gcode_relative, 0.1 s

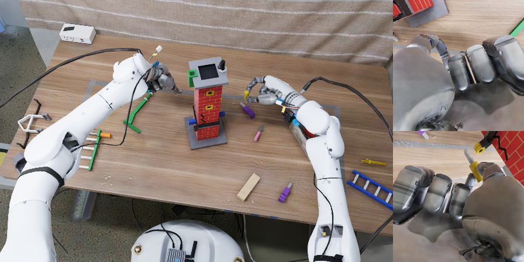R 676 -159 210, 1 70 -72, -99 10 8, 11, tips -44 -152 230, -44 -171 231, -20 -143 135, 1 -143 131, 21 -149 124. L 693 83 156, -32 -47 -82, 71 45 -54, 0, tips -57 161 212, -58 167 214, -32 149 122, -11 151 120, 9 156 112. Camera 32 -62 1116, 47 6 -88, 12 -99 0

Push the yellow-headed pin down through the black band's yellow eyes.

T1 G91 G1 X4.5 Y8.1 Z-1.9 A1.2 B-0.6 C0.3 S0.0
